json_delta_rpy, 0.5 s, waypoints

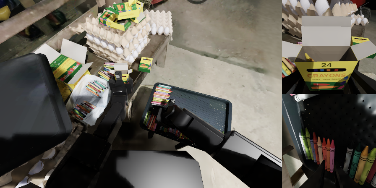R 426 -70 -51, 9 36 -93, -34 -87 -37, 16. L 634 124 56, 97 4 -24, 4 -100 0, 70. Base. Camera 219 24 596, 50 0 -86, 1 -100 1

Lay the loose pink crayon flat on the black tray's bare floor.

{"right": {"position": {"x": -1.4, "y": -0.5, "z": -8.9}, "rotation": {"roll": -0.2, "pitch": -0.2, "yaw": 0.0}}, "left": {"position": {"x": 0.0, "y": 0.0, "z": -0.1}, "rotation": {"roll": 0.0, "pitch": 0.1, "yaw": 0.0}, "grip": 0.64}}
